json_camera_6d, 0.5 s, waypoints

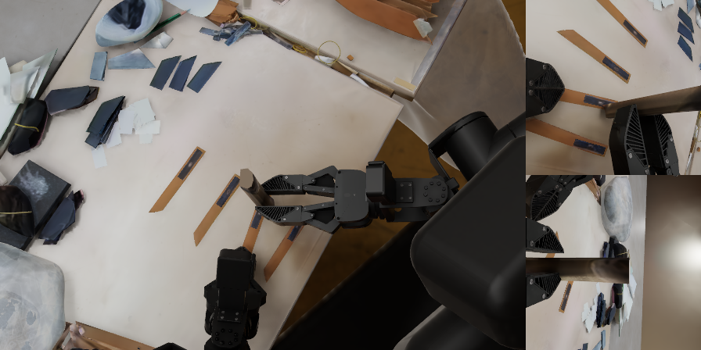R 4 32 1147, -97 2 26, 5 -96 26, 24. L -33 126 1186, 7 -48 88, 99 11 -2, 0. Camera 1205, 0 -21 -98
{"right": {"position": [0.004, 0.032, 1.147], "rotation": [-0.255, -0.267, -0.929, 0.049, -0.964, 0.263], "gripper": 0.024}, "left": {"position": [-0.033, 0.126, 1.186], "rotation": [0.084, -0.873, -0.481, 0.994, 0.107, -0.019], "gripper": 0.000}}

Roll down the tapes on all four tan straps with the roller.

{"right": {"position": [0.010, 0.019, 1.156], "rotation": [-0.269, -0.263, -0.927, 0.059, -0.965, 0.256], "gripper": 0.000}, "left": {"position": [-0.032, 0.128, 1.188], "rotation": [0.087, -0.876, -0.475, 0.994, 0.111, -0.022], "gripper": 0.000}}
